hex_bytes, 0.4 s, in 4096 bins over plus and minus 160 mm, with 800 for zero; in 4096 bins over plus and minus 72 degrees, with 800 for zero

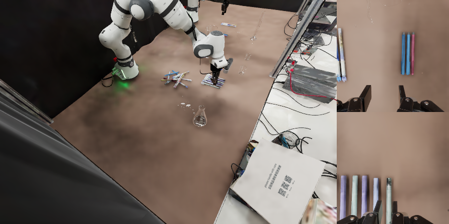R 277 793 822, 11 99 -8, -50 -1 -86, 17. L 477 659 1618, 0 100 0, -55 0 -84, 43. Camera 840, -7 81 59, 100 8 0

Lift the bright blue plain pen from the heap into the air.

37A8116637AC7DC665AFC800800800800800800815
